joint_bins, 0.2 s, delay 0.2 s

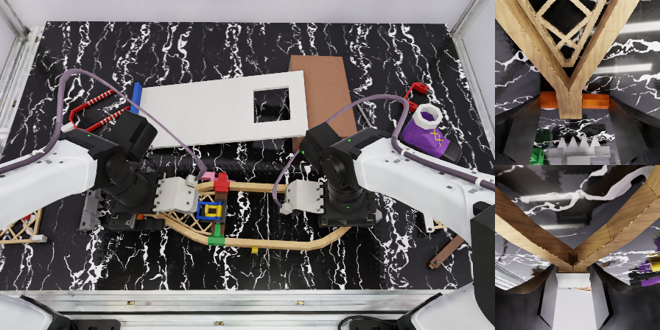R joints 29 95 55 -56 11 -57, 224 -251 39, 0 -23 -97, 100 -5 1, 32. L joints -25 93 52 -44 13 69, 241 193 21, -2 -23 -97, -100 8 0, 71. Camera -10 -11 724, 45 -1 -89, 0 -100 1

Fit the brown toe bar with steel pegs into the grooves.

129 128 129 126 128 128 134 128 128 128 128 128 128 163
